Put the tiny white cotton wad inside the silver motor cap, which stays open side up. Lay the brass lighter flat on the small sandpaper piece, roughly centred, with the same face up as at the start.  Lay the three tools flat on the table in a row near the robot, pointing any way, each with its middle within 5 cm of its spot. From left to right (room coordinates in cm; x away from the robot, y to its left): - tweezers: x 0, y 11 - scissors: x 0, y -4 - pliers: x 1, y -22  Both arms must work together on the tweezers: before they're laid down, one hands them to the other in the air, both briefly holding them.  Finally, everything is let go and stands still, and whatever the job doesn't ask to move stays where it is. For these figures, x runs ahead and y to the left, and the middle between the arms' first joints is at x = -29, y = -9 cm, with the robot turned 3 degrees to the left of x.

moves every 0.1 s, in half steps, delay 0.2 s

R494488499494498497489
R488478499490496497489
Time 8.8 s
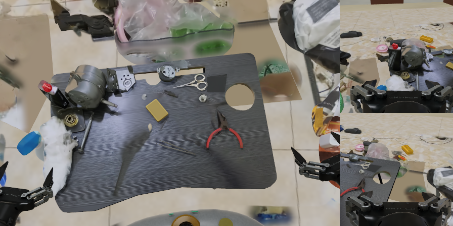C574 R579745306468559574593504537104e602665167 L418741291512555583599500486104e430666148

R472474503483492492481
R460484500473488487486
R439482508473484487480
R429488508473484485486
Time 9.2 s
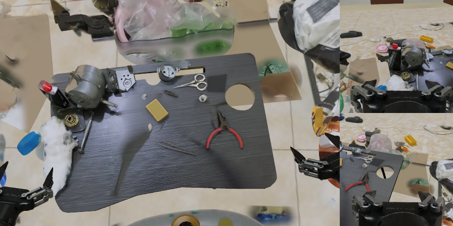C574 R576744305468569565592505540087e608663171 L418741291512555583599500486104e430666148

R421490507473484485481e699410699
R420496497472478481487e688376768
R453502490479484486492e610408697
R459502490480484482486e557434690
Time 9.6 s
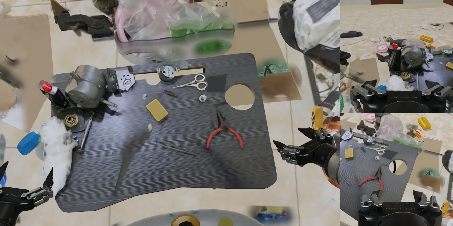C574 R562742306469583547588506546065e630658196 L418741291512555583599500486104e430666148

R438502494476482482488
R455494506485484487492e505460659
R457496506482482482486e485450681
R447498507480478478488e458442711
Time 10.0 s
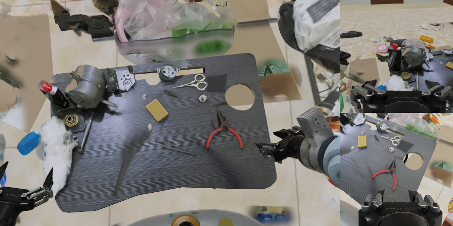C574 R553743304473591532585507553050e644646230 L418741291512555583599500486104e430666148

R461496508484482480492e460448669
R457502510484476474487e434434693
R448506515484470472488e403422708
R468502519492476479492e420430649
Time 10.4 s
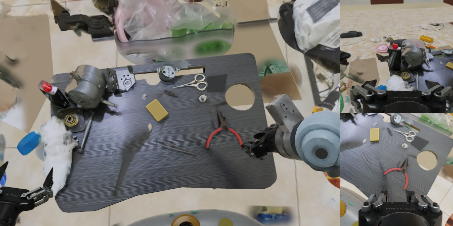C574 R542743302477596517579508561036e638640260 L418741291512555583599500486104e430666148

R477516528501478486495e435462592
R463538509499474492500
R458538500499476494500
R463544505502482498500e443502549
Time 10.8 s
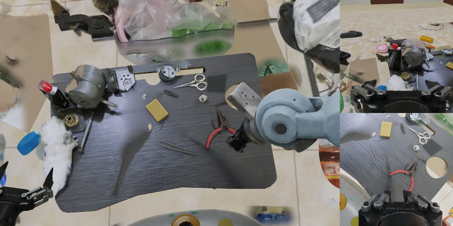C574 R534744305485599509569504572026e625631285 L418741291512555583599500486104e430666148

R459552504506480505500e446504543
R464558503506478505500
R480540502504486502500
R478542500504490504500
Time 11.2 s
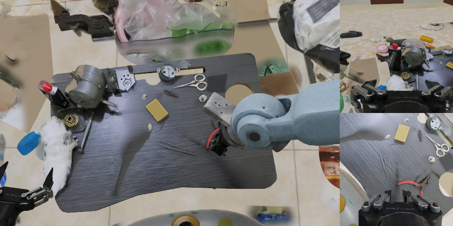C574 R523755305483598508554502584024e612633297 L418741291512555583599500486104e430666148

R464552501507486511500e453506528
R464558495507484511500e447506531
R484540503506488505500
R486534503505492509500
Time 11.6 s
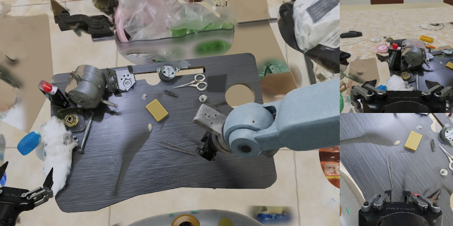C574 R515764304476596510545502589024e605636301 L418741291512555583599500486104e430666148

R482534500505492511500
R490534495503492508500e486514505
R488524501503494508500e486510505
R494520501504496504500
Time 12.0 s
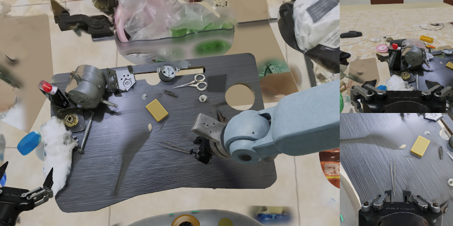C574 R512771305470594512539501592024e601638302 L418741291512555583599500486104e430666148

R494518501502496504500
R496512498
R498510502502498502500
R492512499504496504500
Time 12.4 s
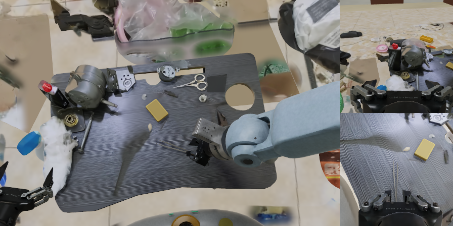C574 R509774305464592513535501594024e599640303 L418741291512555583599500486104e430666148

R494514497502496504500
R496514498502496504500
R498508502
R500506498
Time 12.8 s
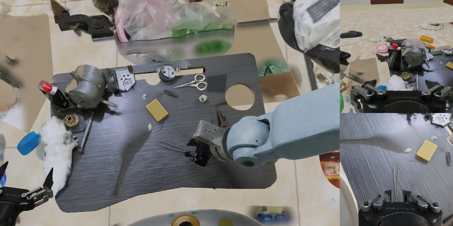C574 R508777305461591513533500594024e599642303 L418741291512555583599500486104e430666148

hold
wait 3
R500510500 L504500500496504502491
R498518500 L508500503492506501491
R500518498 L519498508484514503483
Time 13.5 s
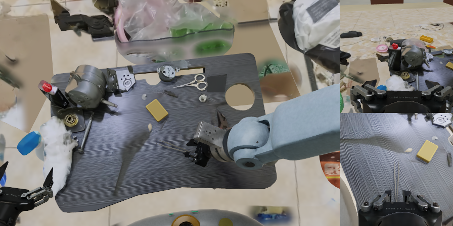C574 R507778305460591513532500595024e598643302 L418742291512556582599500486103e429666148

R500514498 L529496511478520504488
R500508500 L540490520477524508483
L548492521475524508489
L554492523475526508484
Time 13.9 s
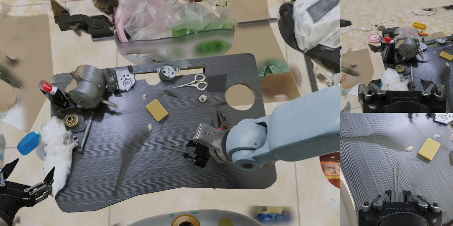C574 R507781305460591513532500595024e597645302 L421743292518567572597500476084e420665153

L556492525477528510489e406496582
R500500500500500502477 L556494523479528512483e340426622
R500500500500500500477 L554494521479528512488
R504492500500500500487 L549502511476532516483
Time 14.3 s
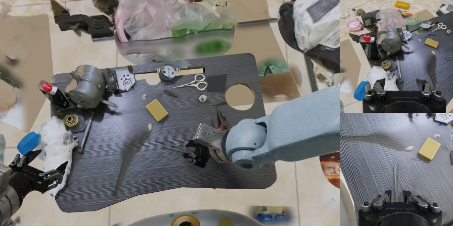C574 R507781305460591513532500595024e597645302 L430743295524580555592499461068e405665164

R504480500500500500494 L547502512478532516489e404392694
R500454502500500500494 L541502516482532516484e442404690
R491432505500498500494 L540502520482532518488e467400702
R487450507 L517500516486524519493e479412659
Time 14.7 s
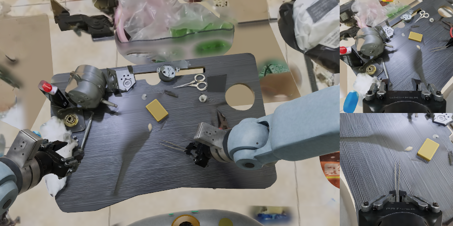C574 R508780305460591513532500595007e598644302 L442742298527588538583498444049e375643199

R481452514500494504494e516480497 L510502517486530523488e490400674
R480444520500490502494e514472499 L508504521485536527490e507390689
R477448528502492502494 L500504520488532525493e513400666
R483464514 L500506526492538525500e525406661
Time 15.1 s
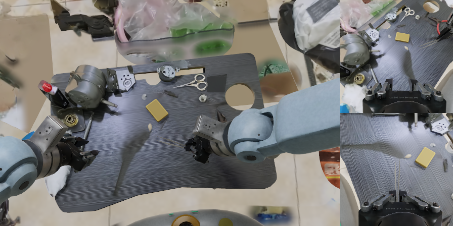C574 R507770305460591511530501595007e601638303 L452743300530591529575496434035e372637219

R491474507500496500494 L505508533494542524500e537422646
R491480505 L523508534499540514500e540452612
R494490503 L536512525502538504500
R496496498 L541514518500536500500
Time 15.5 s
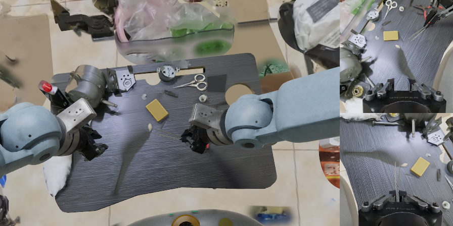C574 R504762309460591510526500597007e602633304 L459744304524596515554499416028e377623250

R498498498 L542514520500536500500
R498498500 L544514522500536500500e555472581
L546516522500536500500e561468580
Re493490505 L540514524502536498500
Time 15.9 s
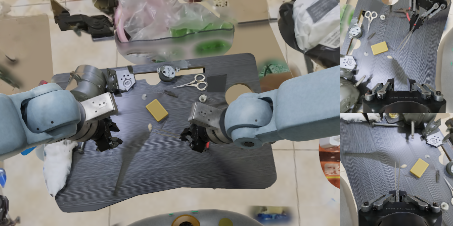C574 R504761310460591510525500597007e602632304 L469747307528596508528499404028e385620265

Re491488507 L538514522502532496500
L521510514500518498500
L519508512500518496500
L521510510501520494500e530496527
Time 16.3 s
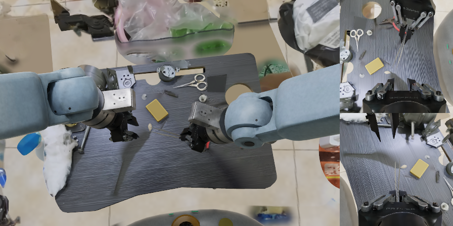C574 R504761310459591510525500597007e601631304 L478749311531595501505500400028e396617277

L521510510500518496500e530498527
L511508509500514498500
L511506507498512496500
L512506505499514494500
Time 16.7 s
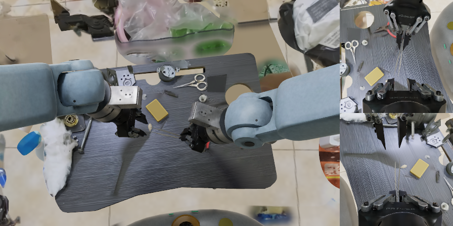C574 R504761310459591510525500597007e601631304 L483751312535594497491500400028e400617282

L509508507499514494500
L508508505498512496500
L506506505500508498500
L506504503500508496500
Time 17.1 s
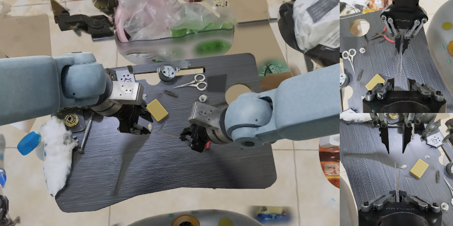C574 R504761310459591510525500597007e601631304 L486751313539592493481500402028e403618284

L508504501499510494500
L502506502498506498500
L498504502
hold
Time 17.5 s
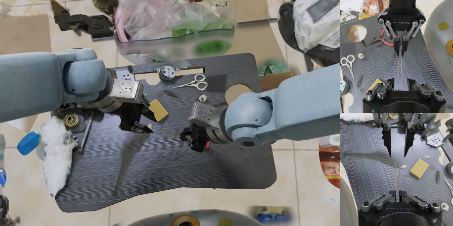C574 R504761310459591510525500597007e601631305 L487752314541591490476500403028e404619285

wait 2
L504510498
L508520497
L512526497
L512526499
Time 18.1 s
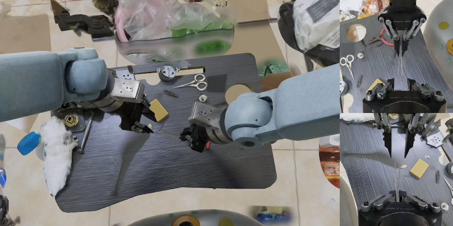C574 R504761310459591510525500597007e601631305 L488753314541591489475500403028e406620286

L510522499
L508514501500502500500
L506510503
L506512501
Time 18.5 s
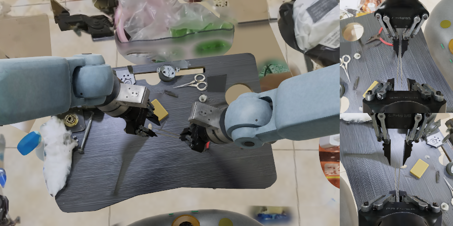C574 R504761310459591510525500597007e601631305 L490758313540591489475500403028e408623287

L506514499
L508512501
L506510503
L506508503
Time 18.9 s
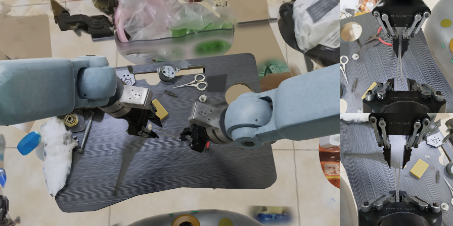C574 R504761310459591510525500597007e601631305 L491760312540591488474499404028e409625288

L504504502502500498472
L504500502502500498472
L502498502500500500483
L500498500500500500488
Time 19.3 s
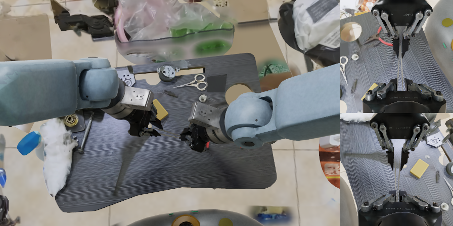C574 R504761310459591510525500597007e601631305 L492762313540591489474500404017e410626288

L500500500500500500488e494506495
L502500500500500500488
hold
hold
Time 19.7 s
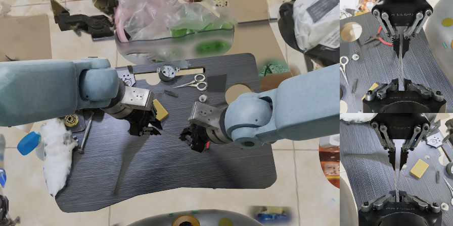C574 R504761310459591510525500597007e601631305 L492762313540591489473500404012e410627288

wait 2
R500500500500500500524
R500498500500500500524
R500498500500500500519
R500496500500500500506
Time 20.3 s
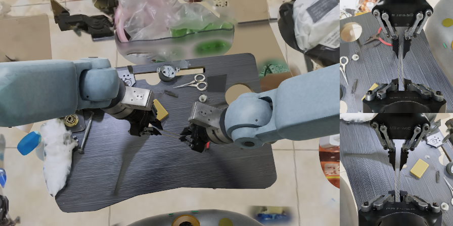C574 R504761310459591510525500597018e601631304 L492762313540591489474500404012e409627288

R506488499 L488500495
R508480497 L479500490
R511474495 L456500478
R512472495 L442500471
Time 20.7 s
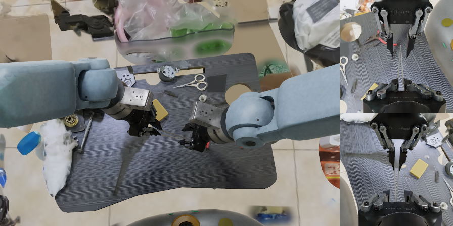C574 R504760310459591510525500597030e602630304 L491762312541591489474500404012e408627287

R510480497 L454500478
R506488497 L458498478
R505494494 L448498473e455496462
R504492496 L431502466e448496453
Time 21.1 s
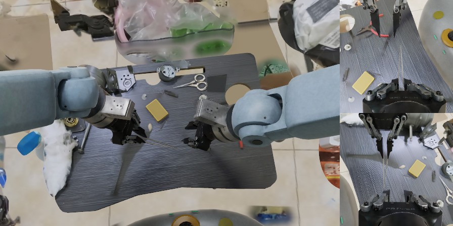C574 R506755309459591511525500597030e605626303 L481762307540591489473500404012e402625282

R504496496e496486504 L462500474
Re493486505 L464506477
L450510473
L431518466
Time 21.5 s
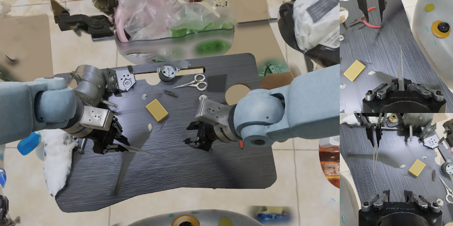C574 R507754309459591510525500597030e605625303 L471762302541591489473500404012e394624275

L458510478
L465520483e482514474
L460534480e482524474
L448544473
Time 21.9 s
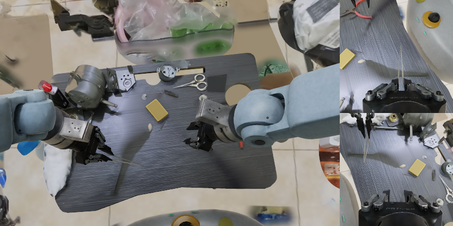C574 R507754309459591510525500597030e604624303 L461765297540591489473500404012e389624270

L465528485
L477526492
Re493492505 L482530494
Re493490505 L481532492
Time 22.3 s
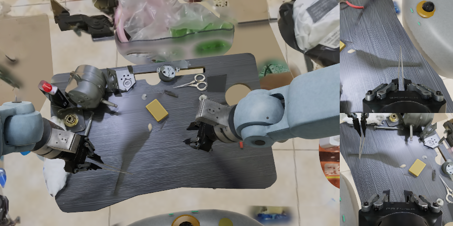C574 R507754309459591510525500597030e604624304 L453771293541591489473500404012e387628267

L485526493
L488520497
L494516497
L498516502
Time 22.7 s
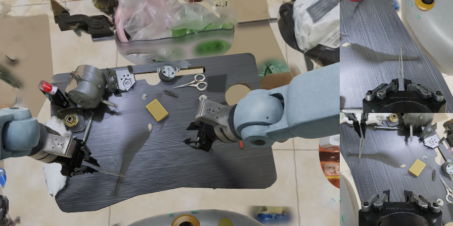C574 R507754309459591510525500597030e603623304 L450776291541591489474500404012e388630267

L500516502
L500516502
L500512502e500512496
L500508504e499510494
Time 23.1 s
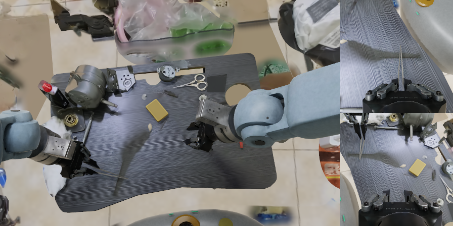C574 R507754309459591510525500597030e603623304 L450779291540591489473500404012e388632267

L498506502
L498504502500498500514
L498502502500500500514
L498502504500500500512
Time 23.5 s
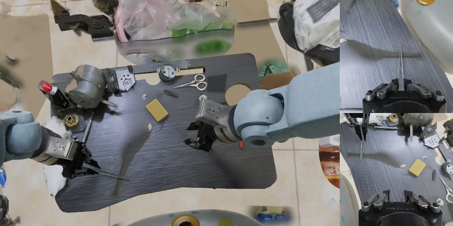C574 R507754309459591510525500597030e603623304 L450781291541591489473500404013e389634267

hold
hold
hold
hold
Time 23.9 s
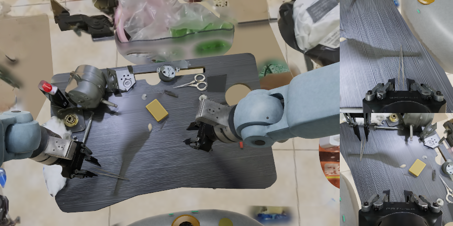C574 R507754309459591510525500597030e603622304 L450781291541591489474500404025e388634267

hold
R497488516500496498508 L500490500
R495476530498492496508 L500480500
R493482560501488494513 L498460500
R491494575501484492509 L494448497
R493498574501486492506 L496450500
R499508576503490492510 L486448499
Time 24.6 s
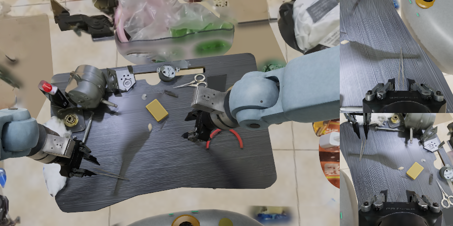C574 R505751314462592505517502598042e599619306 L449776291541591489474500403025e386631265

R503520577503488492509 L474440496e466466453
R507526579501488492506 L468436497e465466443
R507516557501494494500 L486458503
R511524553503494494508 L482458502
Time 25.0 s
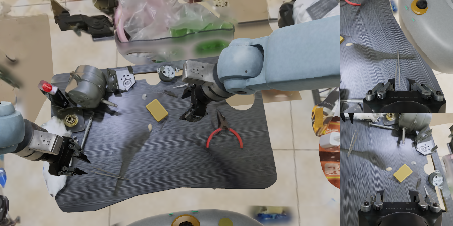C574 R504753328466594501507501600053e590617310 L445765291540591488473499404025e381624258

R515536554501490492508 L468448497
R518542566501490492506 L458440500
R514528549503494494500 L476460500
R522532544503494494500 L478468500
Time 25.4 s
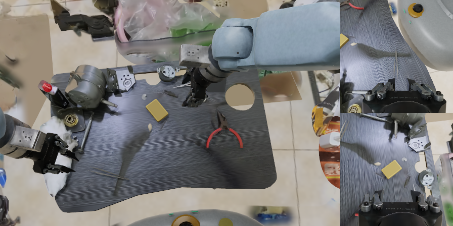C574 R506758337470595499501501600059e584618312 L440757291540591488474499404025e377619251

R524544542501488494500 L472464495
R532552549501488492500 L466462499e482492450
R523534538501494494500e486538499 L480474500e489498463
R523530530503494494500e494536497 L492484501
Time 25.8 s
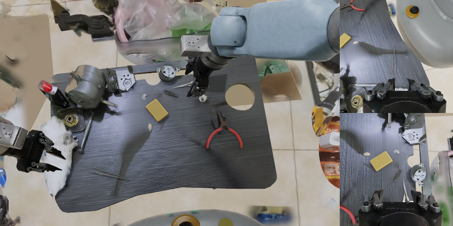C574 R509766347474596497492501600061e576624314 L433748290540591488474499404025e374615243

R520530524503492494500 L496488500
R520530520501490494500 L494490499
R516524518501492494500 L496492500
R516520518502496496500 L498494500
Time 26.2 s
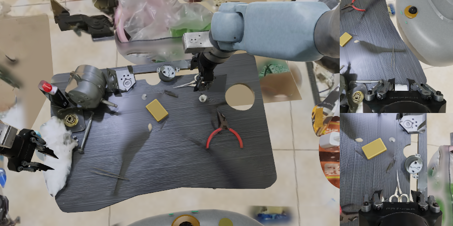C574 R513772352478598496485500599061e573630313 L430745290541591488474499403025e373615239

R513516511500496498500e505526494 L498494500
R512510505e511522495 L500496500
R505508507500500498500
R507510507
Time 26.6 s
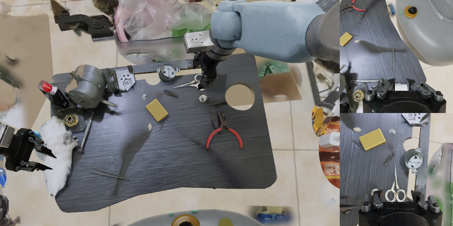C574 R516776354481598496481500598061e571634313 L430744290541591489474499403025e373615238

R510512505500496498500
R512514505500496496500
R509510507
R506506503e511514495
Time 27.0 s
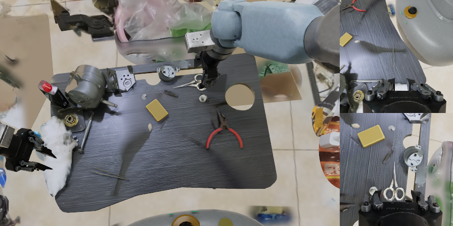C574 R517777355482598496479500598061e570636313 L430744290541591489474500404025e373615238

R506502501e512512495
hold
hold
hold
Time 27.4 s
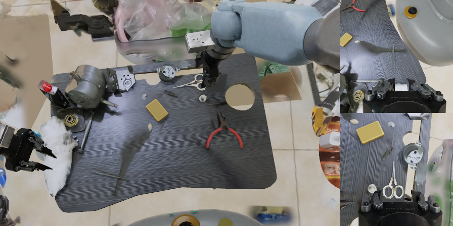C574 R518778356483598496479500598061e571638312 L430744290541591489474500404025e373615238

hold
R503494494
R505486490
R505496492
R503512492
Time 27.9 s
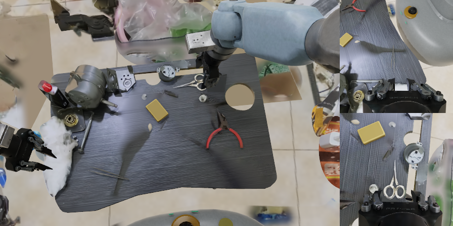C574 R518778355483599496479501598061e571637312 L430744290541591489474500404025e373615238

R503522492
R502524496e505530492
R502516502e507524493
R498508502
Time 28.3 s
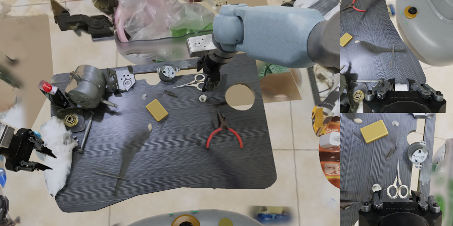C574 R519780354483599496478501598061e573638312 L430744290541591489474500404025e373615238

R500502504
hold
hold
hold
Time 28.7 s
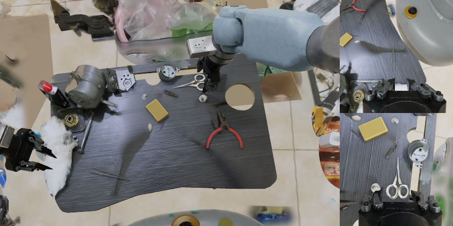C574 R519781354483599496479501598061e573641311 L430744290541591489474500404025e373615238

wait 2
R500500500500498500473
R500500500500498500473
R500490500500500500481
R502482500500500500489
